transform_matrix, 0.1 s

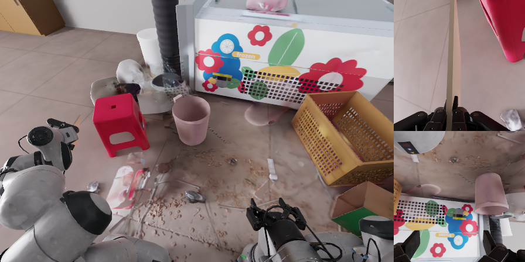R 136 -191 539, 85 -1 -53, 0 100 -1, 89. L 471 729 393, 44 47 -76, -4 -84 -54, 6. Camera -46 35 1117, 64 0 -77, -1 -100 0
right matrix: -0.530 0.004 0.848 0.136 -0.003 1.000 -0.006 -0.191 -0.848 -0.005 -0.530 0.539; gripper: 0.089
left matrix: 0.896 -0.036 0.442 0.471 -0.266 -0.841 0.471 0.729 0.355 -0.540 -0.764 0.393; gripper: 0.006

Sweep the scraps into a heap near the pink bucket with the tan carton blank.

left matrix: 0.918 0.024 0.397 0.419 -0.168 -0.881 0.443 0.712 0.360 -0.473 -0.804 0.351; gripper: 0.000
